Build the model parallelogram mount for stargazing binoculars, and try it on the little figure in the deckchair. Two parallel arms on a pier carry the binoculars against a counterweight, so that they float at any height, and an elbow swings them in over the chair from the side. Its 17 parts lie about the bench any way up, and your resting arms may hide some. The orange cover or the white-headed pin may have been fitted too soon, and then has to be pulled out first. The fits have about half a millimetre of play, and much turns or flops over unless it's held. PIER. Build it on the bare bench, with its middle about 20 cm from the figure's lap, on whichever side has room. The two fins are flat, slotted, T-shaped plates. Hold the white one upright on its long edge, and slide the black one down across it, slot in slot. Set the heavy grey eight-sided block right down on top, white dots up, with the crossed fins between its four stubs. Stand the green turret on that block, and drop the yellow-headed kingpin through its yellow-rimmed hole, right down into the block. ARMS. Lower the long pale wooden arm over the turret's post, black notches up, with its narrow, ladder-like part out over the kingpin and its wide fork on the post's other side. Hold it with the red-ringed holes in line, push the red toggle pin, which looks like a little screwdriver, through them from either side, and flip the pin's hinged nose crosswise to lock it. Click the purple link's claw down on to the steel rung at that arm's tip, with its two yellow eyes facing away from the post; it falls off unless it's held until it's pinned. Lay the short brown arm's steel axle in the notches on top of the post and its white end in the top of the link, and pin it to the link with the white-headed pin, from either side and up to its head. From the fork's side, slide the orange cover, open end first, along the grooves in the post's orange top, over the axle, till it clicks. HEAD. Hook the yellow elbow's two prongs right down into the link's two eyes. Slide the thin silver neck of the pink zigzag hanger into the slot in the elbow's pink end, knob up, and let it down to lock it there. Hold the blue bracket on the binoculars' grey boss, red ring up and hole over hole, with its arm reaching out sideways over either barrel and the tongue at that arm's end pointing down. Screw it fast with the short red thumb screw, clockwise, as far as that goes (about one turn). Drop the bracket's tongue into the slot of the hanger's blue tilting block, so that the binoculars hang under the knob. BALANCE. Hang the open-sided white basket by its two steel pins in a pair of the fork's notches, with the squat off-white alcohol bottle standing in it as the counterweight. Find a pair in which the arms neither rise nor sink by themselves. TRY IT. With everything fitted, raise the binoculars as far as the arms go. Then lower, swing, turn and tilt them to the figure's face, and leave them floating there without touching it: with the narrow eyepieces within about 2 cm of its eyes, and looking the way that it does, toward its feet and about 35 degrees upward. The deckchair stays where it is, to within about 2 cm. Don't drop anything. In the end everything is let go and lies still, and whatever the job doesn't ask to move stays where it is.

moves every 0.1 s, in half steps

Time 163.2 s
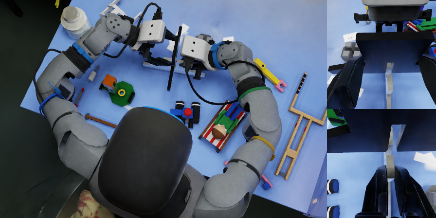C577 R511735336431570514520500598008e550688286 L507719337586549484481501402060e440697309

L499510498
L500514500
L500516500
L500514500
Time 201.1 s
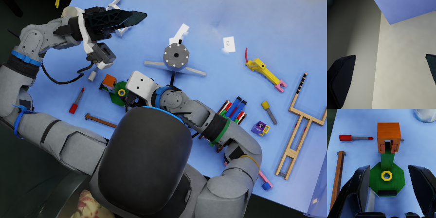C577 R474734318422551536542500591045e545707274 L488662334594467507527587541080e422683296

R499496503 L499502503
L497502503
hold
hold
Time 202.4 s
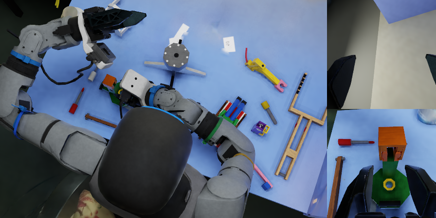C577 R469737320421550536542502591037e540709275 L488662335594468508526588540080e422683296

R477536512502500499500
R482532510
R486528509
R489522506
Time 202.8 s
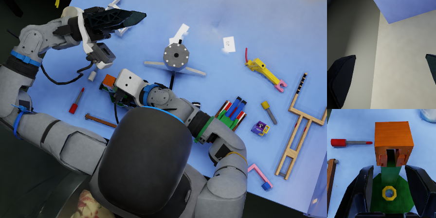C577 R466741322421550536542502591037e536709276 L488662335594468508526588540080e422683296

R492518503
R496512499
R497508499
R499504496
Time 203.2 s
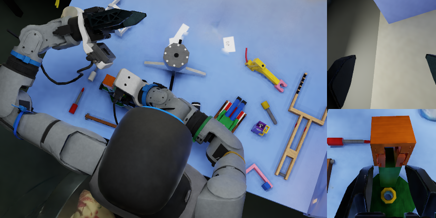C577 R465743322421550536543501590037e534710276 L488662335594468508526588540080e422683296

R499502496
R499502496
R499502496
R499502498
hold
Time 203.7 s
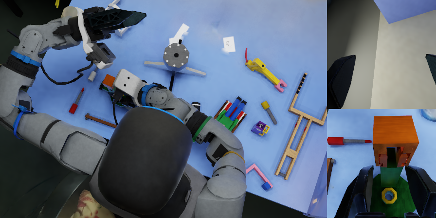C577 R465743322421550536542501591037e534710276 L488662335594468508526588540080e422683296

hold
hold
R499502498500500500463
R499502498500500500463
R500500500500500500477
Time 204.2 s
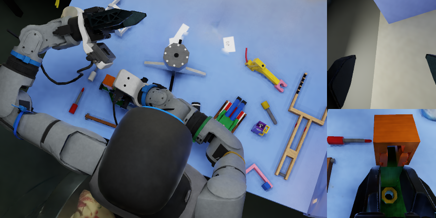C577 R465743322421550536542500591020e534710276 L488662335594468508526588540080e422682296

R500500500500500500480
R499500498500500500480
R500500500500500500480
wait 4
R500490500 L501488502
R500480500 L501476504
R500470500 L501460504
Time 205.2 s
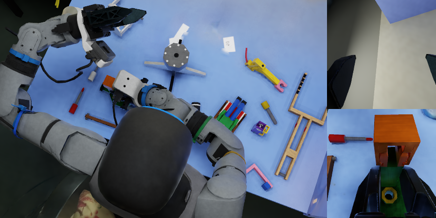C577 R466743321422552535541501591020e535709277 L488659335594468508526587541080e422681296

R499458503 L501454502
R500440506 L500460500
R501424508504498507490 L498472501
R518408509499492504490 L498488501
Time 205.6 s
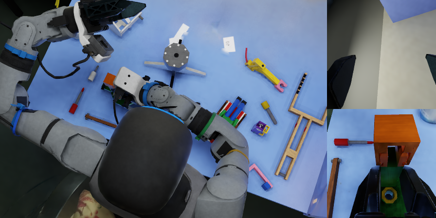C577 R467736321423554534541501591020e538706279 L488652335594468508526587541080e422677297

R533394510496490501490 L498496501
R556388515494488502490 L500500500
R567386515492486503490
R580398523495488504490
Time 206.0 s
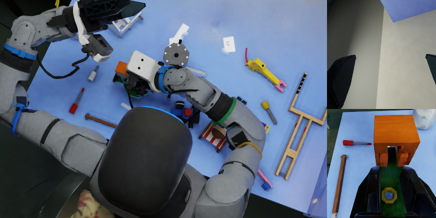C577 R479721323423558526535504594020e546697283 L488652335594468508527588540080e422676297

R589406531496492506490
R596424539499496509490
R603436547503500509490
R597456549510502511490
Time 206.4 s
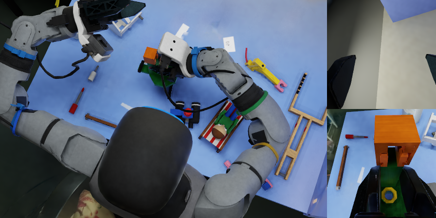C577 R496713328421558521532510594020e555688282 L488652335594468508526588540080e422676297

R595472550517504511490
R576486542518504511490
R565494535520504508490
R546492529517504507490
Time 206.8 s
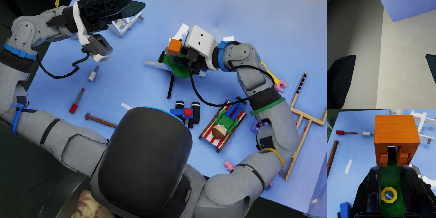C577 R507713333418552524532506595020e559688279 L488652335594468508526588540080e422676297

R540494524514506504490
R528494520509506501490
R520492516506506500490
R517492513504506499490
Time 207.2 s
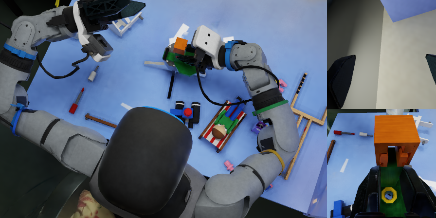C577 R510713334417550526531503595020e559689278 L488652335594468508526588540080e422676297

R515492512504506499490
R514492510504506499490
R515492512502506499490
R510492509502506499490
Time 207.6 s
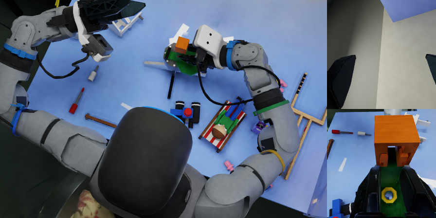C577 R511713335418551527533503594020e559688278 L488652335594468508526588540080e422676297

R506492506
R501494504
R499494503
R496494501
R496494501
R496494501
R496496499
R497496499
R498496501
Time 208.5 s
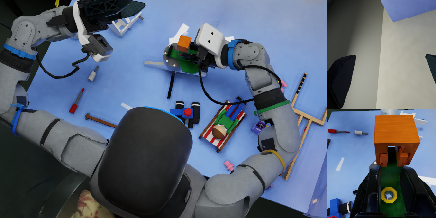C577 R512713335419551529535502594020e559688278 L488652335594468508526588540080e422676297

hold
hold
hold
hold
R492498503 L500500500495500498500
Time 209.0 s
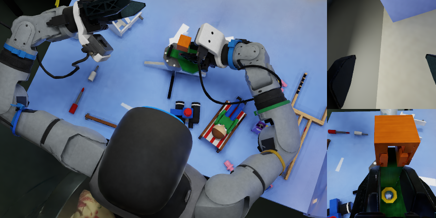C577 R512713336419551529535502594020e559688278 L488652335594468509526588540080e422676296

R483498506 L501502497488500496500
R472496510 L502502493475502489500
R468496513500500500490 L504500488465502484500
R468498513 L505498484454502478500
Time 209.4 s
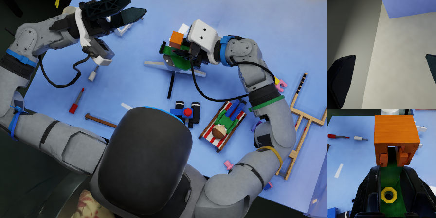C577 R507711338418550529534501594020e557688280 L488655334593466516530592523080e421677294

R470502512 L504494480449502473500
R476504510500502500490 L503494478446502472500
R481506506 L503498478445502475500
R489508504 L504512480445502476500
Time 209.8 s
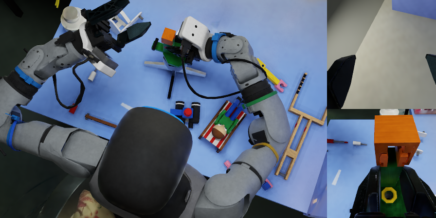C577 R502711339418549530534500594020e554688282 L489657332587460529544589492080e418682288

R494512502 L504524482447502476500
R498510501 L505542484448502478500
R500508500 L505554484448502478500
R500506500 L505574484444502479500
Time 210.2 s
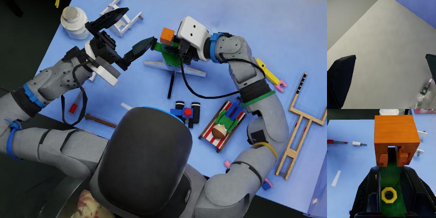C577 R502712340418549530535501594020e554688283 L489664329581459542556576465080e417686283

R500506500 L507586483444504479500
R499506498 L507606483442504480500
R499504498 L508622480442504478500
L509632476442504480500
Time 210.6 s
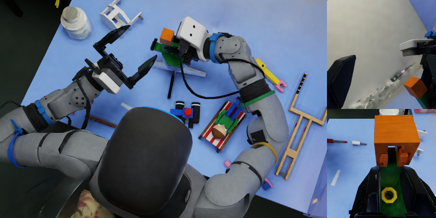C577 R502712340419550530535501594020e554688283 L489681327576465555565551443080e417693278

L511636475445506481500
L511636475447506482500
L512636473449506481500e533564455
L514624472454506482500e533556459
